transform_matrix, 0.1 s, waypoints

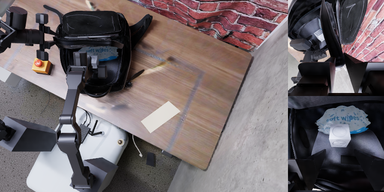R 491 -3 110, 45 22 -87, 45 -89 0, 76. L 506 115 310, 59 -45 -68, 81 29 51, 17. Camera 254 -438 1150, 22 12 -97, 46 -89 0
right matrix: 0.770 0.454 0.449 0.491 0.395 -0.891 0.225 -0.003 0.502 0.004 -0.865 0.110; gripper: 0.076
left matrix: 0.035 0.810 0.586 0.506 0.847 0.287 -0.447 0.115 -0.530 0.512 -0.676 0.310; gripper: 0.017

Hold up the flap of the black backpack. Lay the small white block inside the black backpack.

right matrix: 0.776 0.450 0.443 0.468 0.392 -0.893 0.220 -0.017 0.495 0.003 -0.869 0.128
left matrix: 0.045 0.806 0.590 0.506 0.847 0.282 -0.450 0.115 -0.530 0.520 -0.670 0.310
